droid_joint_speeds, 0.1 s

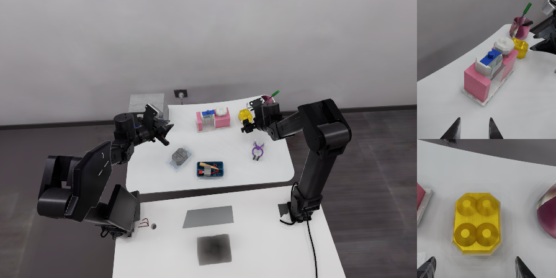R joints 10 108 40 25 -6 -8, 411 -220 63, 67 22 -70, 32 -95 1, 63. L joints -10 85 32 24 37 14, 347 130 191, 55 -73 -41, -76 -64 11, 21. Camera -115 12 931, 46 -3 -89, -10 -100 -2

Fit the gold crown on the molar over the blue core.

[0.00, 0.00, 0.00, 0.00, 0.00, 0.00, 0.27, 0.02, 0.01, -0.01, 0.03, 0.00, 0.11, 0.75]
